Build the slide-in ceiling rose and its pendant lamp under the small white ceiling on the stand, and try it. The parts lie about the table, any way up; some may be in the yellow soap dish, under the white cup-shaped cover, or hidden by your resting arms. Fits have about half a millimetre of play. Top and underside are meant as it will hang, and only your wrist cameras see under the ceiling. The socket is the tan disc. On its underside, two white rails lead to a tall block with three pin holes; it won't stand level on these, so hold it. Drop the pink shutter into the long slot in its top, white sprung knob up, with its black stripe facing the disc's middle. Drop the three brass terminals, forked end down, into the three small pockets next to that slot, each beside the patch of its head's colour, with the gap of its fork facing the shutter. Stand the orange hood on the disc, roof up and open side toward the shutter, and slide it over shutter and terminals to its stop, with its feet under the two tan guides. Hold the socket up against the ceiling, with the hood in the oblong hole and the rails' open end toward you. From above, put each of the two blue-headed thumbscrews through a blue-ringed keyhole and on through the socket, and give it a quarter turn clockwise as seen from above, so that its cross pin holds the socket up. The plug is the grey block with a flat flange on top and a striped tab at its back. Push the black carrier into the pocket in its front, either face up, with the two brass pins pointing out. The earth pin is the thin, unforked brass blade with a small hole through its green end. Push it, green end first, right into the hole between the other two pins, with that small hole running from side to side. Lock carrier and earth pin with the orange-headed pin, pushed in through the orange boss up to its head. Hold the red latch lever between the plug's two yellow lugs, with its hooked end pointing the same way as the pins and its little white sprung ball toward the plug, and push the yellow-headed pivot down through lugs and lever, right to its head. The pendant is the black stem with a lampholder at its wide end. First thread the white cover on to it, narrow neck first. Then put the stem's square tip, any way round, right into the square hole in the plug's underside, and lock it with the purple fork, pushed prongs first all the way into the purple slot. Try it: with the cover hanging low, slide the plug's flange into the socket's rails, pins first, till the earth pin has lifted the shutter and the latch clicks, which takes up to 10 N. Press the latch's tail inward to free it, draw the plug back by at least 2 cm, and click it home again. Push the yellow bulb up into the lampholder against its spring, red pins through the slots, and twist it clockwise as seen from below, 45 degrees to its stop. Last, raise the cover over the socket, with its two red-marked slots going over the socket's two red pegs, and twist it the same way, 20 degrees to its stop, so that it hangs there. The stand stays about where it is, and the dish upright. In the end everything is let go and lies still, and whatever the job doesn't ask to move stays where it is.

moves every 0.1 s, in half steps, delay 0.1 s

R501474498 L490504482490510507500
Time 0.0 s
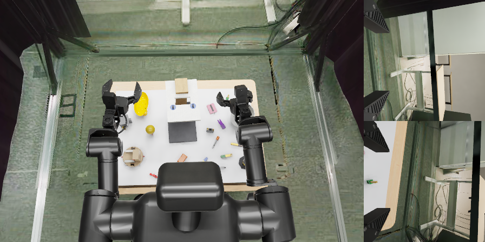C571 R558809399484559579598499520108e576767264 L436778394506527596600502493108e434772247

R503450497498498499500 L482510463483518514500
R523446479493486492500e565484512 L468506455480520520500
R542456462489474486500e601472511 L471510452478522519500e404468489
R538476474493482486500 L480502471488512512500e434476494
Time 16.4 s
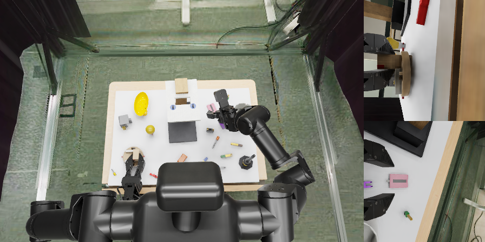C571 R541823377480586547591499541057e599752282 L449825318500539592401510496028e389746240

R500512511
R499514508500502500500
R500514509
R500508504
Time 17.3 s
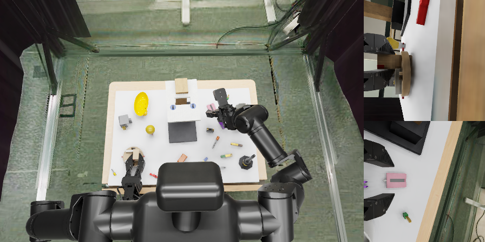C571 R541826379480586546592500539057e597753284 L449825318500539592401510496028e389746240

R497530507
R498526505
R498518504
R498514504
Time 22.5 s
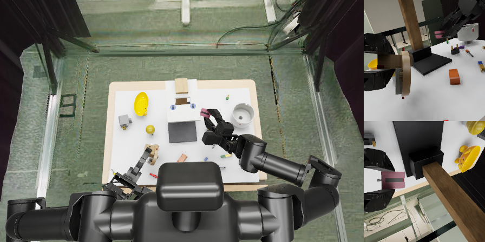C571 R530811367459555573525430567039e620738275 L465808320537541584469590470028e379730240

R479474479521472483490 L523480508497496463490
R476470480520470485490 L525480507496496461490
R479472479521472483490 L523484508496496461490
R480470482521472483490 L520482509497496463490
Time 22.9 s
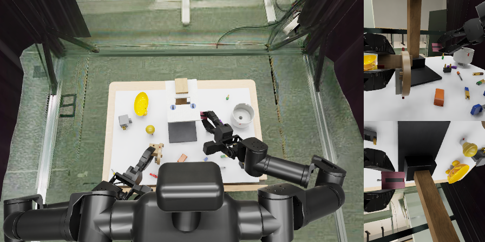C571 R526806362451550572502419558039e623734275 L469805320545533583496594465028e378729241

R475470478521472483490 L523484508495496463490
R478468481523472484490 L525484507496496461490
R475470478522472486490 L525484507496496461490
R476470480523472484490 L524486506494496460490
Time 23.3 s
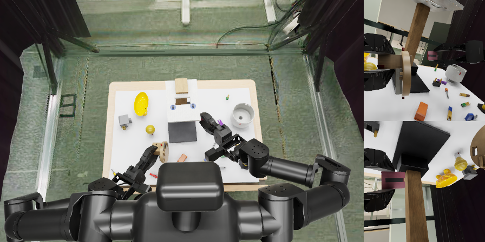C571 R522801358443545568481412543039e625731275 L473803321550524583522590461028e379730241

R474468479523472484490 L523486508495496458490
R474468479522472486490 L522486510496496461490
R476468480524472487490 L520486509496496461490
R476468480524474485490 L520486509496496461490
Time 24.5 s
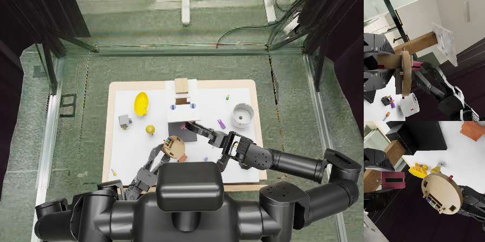C571 R507784343421536550446420472039e628722277 L485797323550491586583536456028e396752240

R476470476528478486490 L515492505496496461490
R475470473528476486490 L515494505494496460490
R477470474528476486490 L511498505496496476490
R478470477528478486490 L508498501499498493490
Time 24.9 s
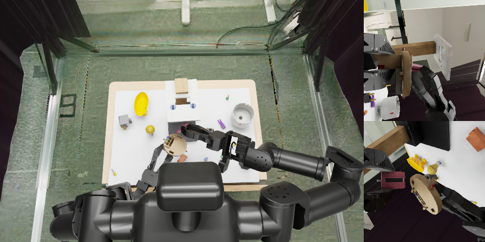C571 R502780338417535543445434448039e629721278 L487796323544482588590512458028e405760241

R478472477528478486490 L504496502
R476470476528478486490 L504494502
R478472477531478485490 L502494501
R478472475531478485490 L502494501
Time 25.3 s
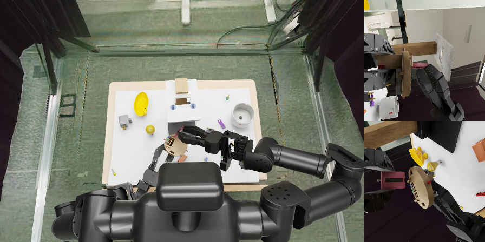C571 R498776332414537536449453428039e629719280 L487796324543482588590511458028e406761241

R480474476528478486490 L502496501
R483474479525480487490 L502496501
R486480487519486493490 L502496501
R489492491511492496490 L502494501
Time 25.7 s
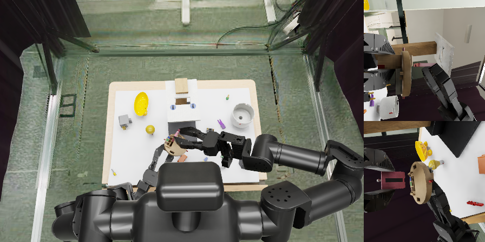C571 R496773328413539531456472414039e629717281 L487796323543482588590511458028e406761241

R489504491505494498490 L502494501
R489506491505496498490 L502494501
R491508491505496498490 L501494503
R492510490503496497490 L501494503
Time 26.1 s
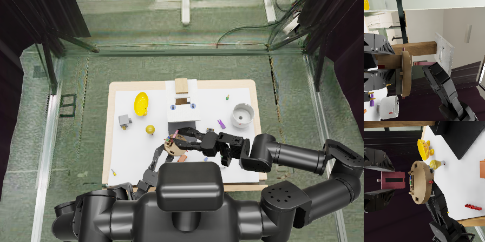C571 R494774327413539530459478412039e628718282 L487796323543482588590511458028e406761241

R492510490503496499490 L502496501
R494506495 L502496501
R495502496 L501496503
R495498496 L501496503
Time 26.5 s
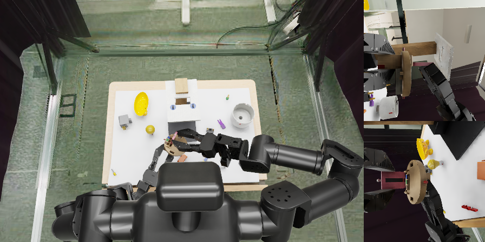C571 R494776326413540530460480411039e627719283 L487796323543482588590511458028e406761241

R495498496 L502496501
R495496498 L504496502
R496496498 L504496502
L502496501
L502496501
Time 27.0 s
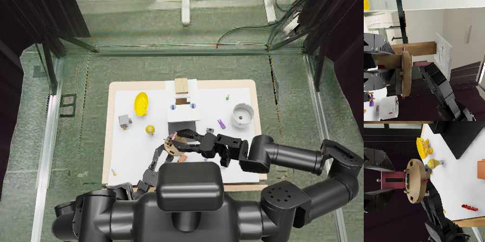C571 R493776325413540529460480411039e627719283 L487796323543482588590511458028e406761241

L504496502
L504496502
L502496501
L502496501
L502496501
L502496501
L502496501
L502496501
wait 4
R497506497499496497490
R495512496499494497490
R498508499
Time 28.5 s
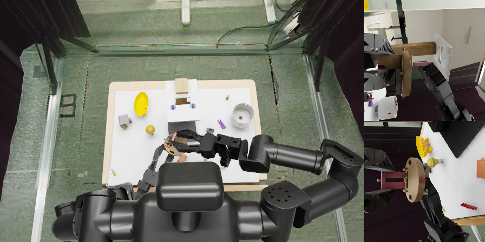C571 R493776324413540528462479410039e627719283 L488796324543481588590510458028e406761241

R499510502
R500512500
R498514499
R499514497
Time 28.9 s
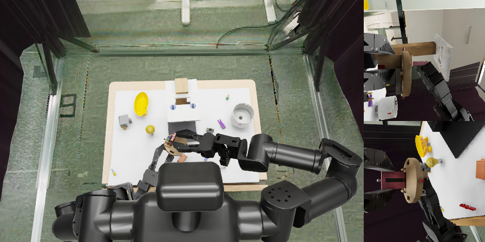C571 R492777325413540527463480409039e626720284 L488796324543481588590510458028e406761241

R499514497
R500518496
R500522496
R501526494
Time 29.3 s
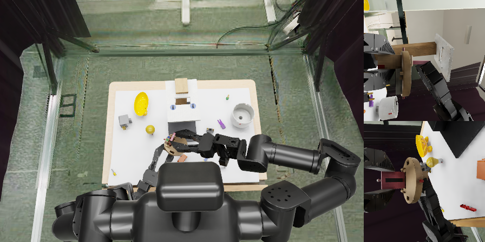C571 R492778325412539527463480409039e626721284 L487796324543482589590510459028e406761240

R500500500500500500490 L503496499
R500500500 L504494500
L504496500
R503508499
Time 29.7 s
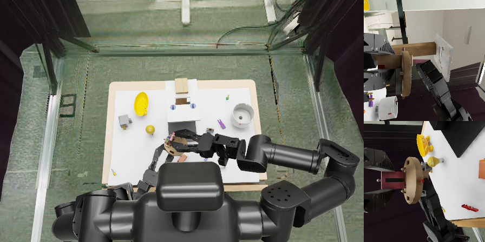C571 R491777325412539528463480409039e626721284 L487796324543482589590510459028e406761240

R503508499
R503508499
R499502497
R495496496500498500490
R492490494
R492488494502498501490
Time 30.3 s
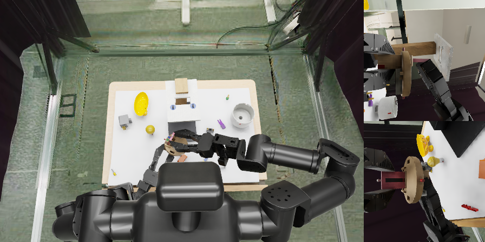C571 R491777325412539527463480409039e626721284 L488796323543481588590510458028e407761240

R495490496
R502496496 L497504501
R503496497 L497504501
R503498497 L497504501
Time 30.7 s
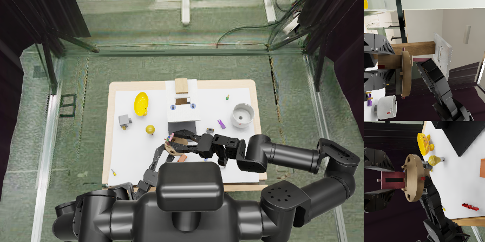C571 R490776324412539527464481409039e626721284 L488795323543481588590510458028e407761241

R505498498
R505500498
R507500499
R507500499
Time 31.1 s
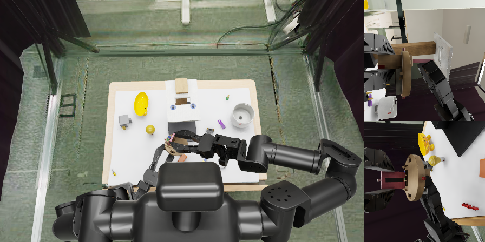C571 R491776324412538527464481409039e626720283 L488796324543481588590510458028e407761241

R507502499
R505502498
R506502496
R508500497
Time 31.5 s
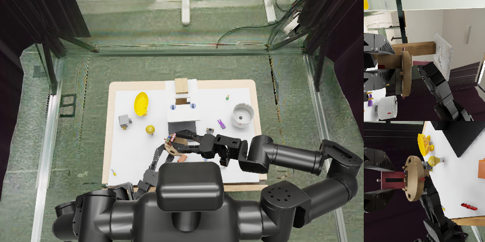C571 R492776324412538527464481409039e627720283 L488796324543481588590510458028e407761241

R505500498
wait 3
R497500497
R493498492499498502490
R489498491
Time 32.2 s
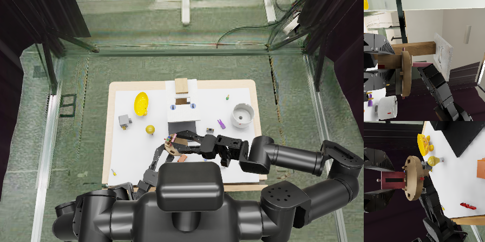C571 R493776323412538527464481409039e627720282 L488796324543481588590510458028e407761241

R489498491498498504490
R492498490
R498500490
R500502489
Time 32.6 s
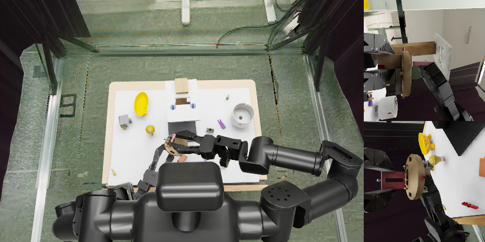C571 R492775323411537527464480409039e627720282 L488796324543481588590510458028e407761241

R502504490
R504504495
R506506496
R506506496
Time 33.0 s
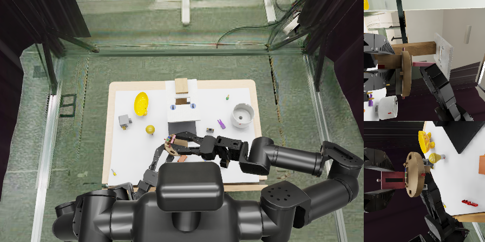C571 R492775322410536526466480408039e627720282 L488796324543481588590510458028e407761241

R507506499
R505506498
R503504499
R503504499
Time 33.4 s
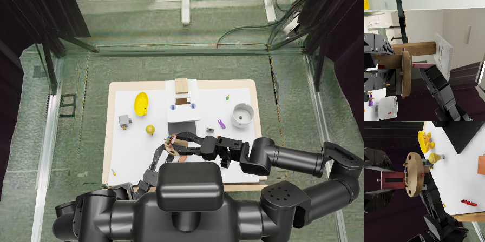C571 R493775322410536525466480408039e628720281 L488796324543481588590510458028e407761241

R503504499
R503504499
R503504499
R501504498
R501504498
R495500496
R490496493500496500490
R486494492
R484492493499496502490
R488494497
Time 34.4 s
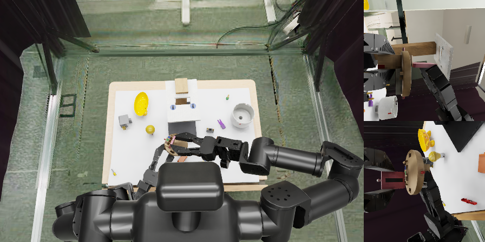C571 R492775320410536524467479408039e627720282 L488796324543481588590510458028e407761241

R491496500
R492496503
R492496503
R494498504
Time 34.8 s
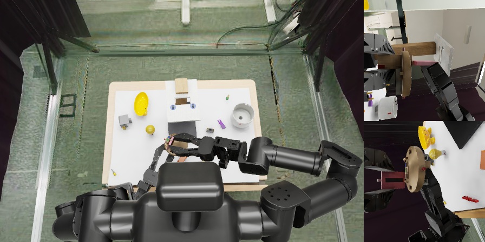C571 R490775320410536523468479408039e627720282 L488796324543481588590510458028e407761241

R496498505
R498498504
R498498504
R498498504
R498498504
R498498504
R498498504
R498498504
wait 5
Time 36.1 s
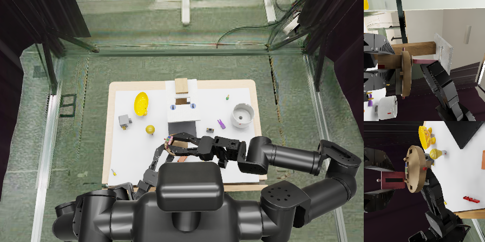C571 R490774320410536523468479408039e626721283 L488796324543481588590510458028e407761241

R506502507499502497490
R510506511498504495490
R507504508
R508504506500504496490
R510506507500504496490
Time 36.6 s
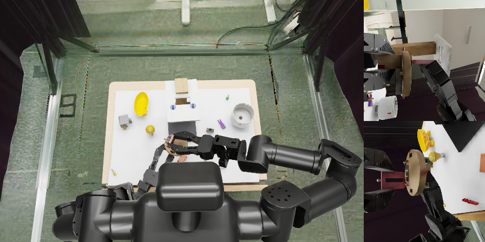C571 R491775322411538525465479409039e626720283 L488796324543481588590510458028e407761241

R510506507500504496490
R510506507498504495490
R512508508496504494490
R512508508498504495490
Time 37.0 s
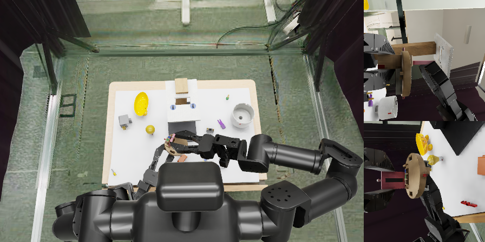C571 R492776323413541527462479410039e627720283 L488796324543481588590510458028e407761241

R507506503
hold
hold
hold
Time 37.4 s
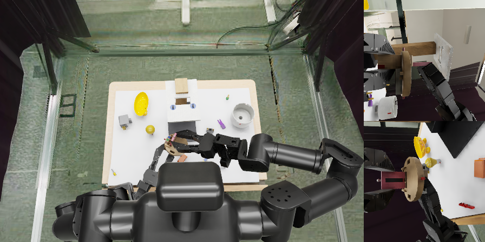C571 R493776324414543528461479410039e627719283 L488796324543481588590510458028e407761241

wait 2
R501504498
R499508497
R499510497
R497512497
R495512496
R495512496
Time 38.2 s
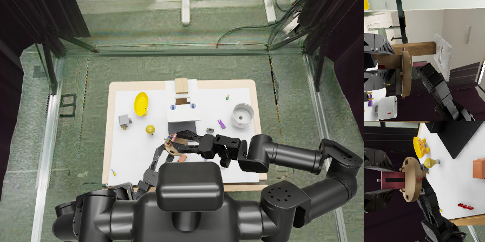C571 R493778324414543528461480410039e626720283 L488796324543481588590510458028e407761241

R497514497
R495516496
R495516496
R495516496
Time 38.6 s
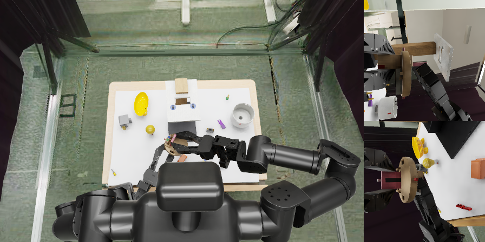C571 R492780324414543528460480410039e626721283 L488796324543481589590510459028e407761241

R494518493
R494518493 L503496499
R500500500500500500490 L503494497
R500500500 L506494496
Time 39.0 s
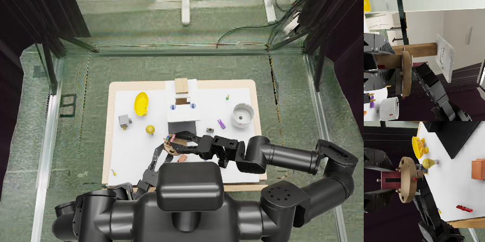C571 R492781324414542529460480410039e625722284 L487797324542482589591510459028e407761241

L506494496
R500504500 L505494498
R500504500 L505494498
R495500496 L505496498
R493494492 L505496498
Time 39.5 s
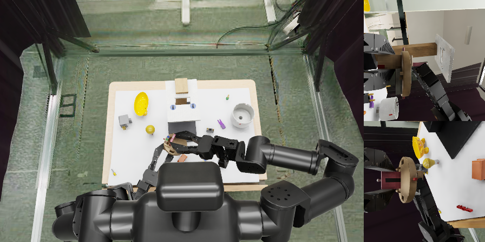C571 R492781324414542529460480410039e625722284 L487796324542482589591510459028e406761240

R492490490499498502490 L505496498
R488488488 L505496498
R490490489 L505498498
R490492489 L505498498
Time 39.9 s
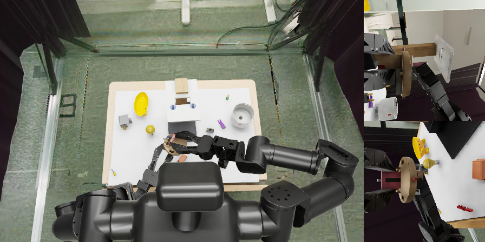C571 R492780324414542529460481410039e625722284 L487796324542482589591510459028e406761241

R490492489 L506500496
R490492489 L506500496
R490494489 L505500498
R492494490 L505500498
R492492490 L505500498
R492492490 L505500498
R490498489 L505500498
R489504486 L505500498
R489508486 L505500498
R490512484 L508500497
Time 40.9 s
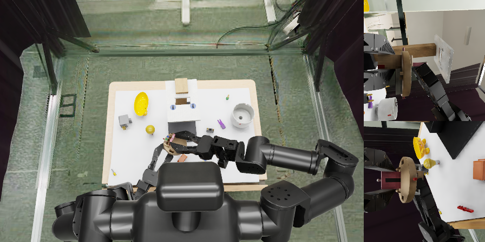C571 R491780324414542530460482410039e625722284 L486796324542482589591510459028e406761240

R489516482 L508498497
R489516480 L509496495
R489512480 L509494495
R491510481496496500490 L511492496
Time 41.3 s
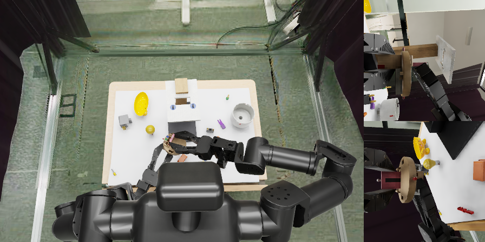C571 R491781325414541530460482410039e625724284 L486797324541483589591510460028e406761240

R491508481 L511490496
R493508481 L511490496
R493508481 L511490494
R493508481 L511490496
R493508481 L512490497
R493506481 L512490497
R492512479 L511490496
R493518477 L511490496
R493520477 L511490496
R492522474496496500490 L512490497
